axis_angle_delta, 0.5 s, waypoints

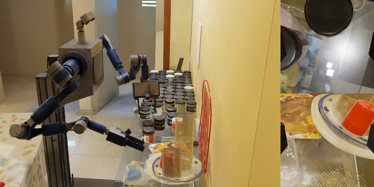R 386 -396 81, 93 0 -38, 11 -96 27, 86. L 386 -67 121, 8 -32 -94, -97 -25 0, 86. Camera 520 -1712 836, -10 93 -34, 99 11 0

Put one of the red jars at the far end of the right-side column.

right position: 0.0 0.0 0.0; rotation: 0.13 0.79 0.60 0.1
left position: 1.8 -13.0 -0.1; rotation: -0.62 -0.06 -0.78 24.3; gripper: 8.6
